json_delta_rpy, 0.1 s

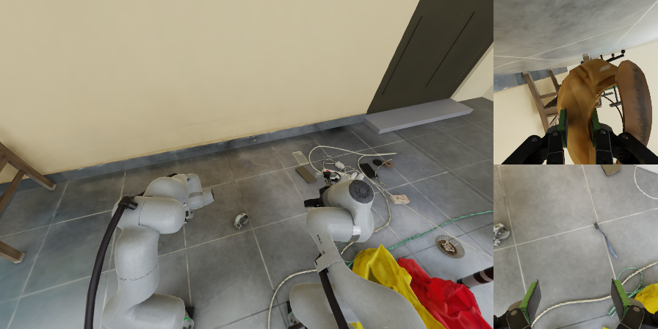R 347 -360 399, 46 -1 -89, 2 -100 2, 88. L 494 463 151, -14 95 -27, -97 -8 22, 30. Camera -123 -32 1154, 70 -3 -72, -5 -100 -1

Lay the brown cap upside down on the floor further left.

{"left": {"position": {"x": -4.6, "y": 6.0, "z": -2.4}, "rotation": {"roll": -0.2, "pitch": 4.0, "yaw": -1.2}, "grip": 0.00}}
